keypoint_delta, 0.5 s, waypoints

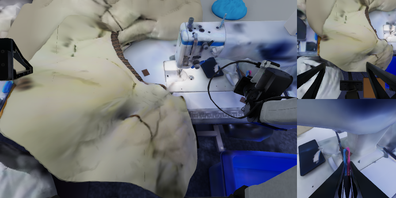R 384 491 368, 34 46 82, 91 6 -41, 15. L -289 235 203, -3 88 48, 100 0 5, 98. Camera 546, 0 87 50, 100 0 0

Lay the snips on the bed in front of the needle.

R387499479401499498395499531 L500500500
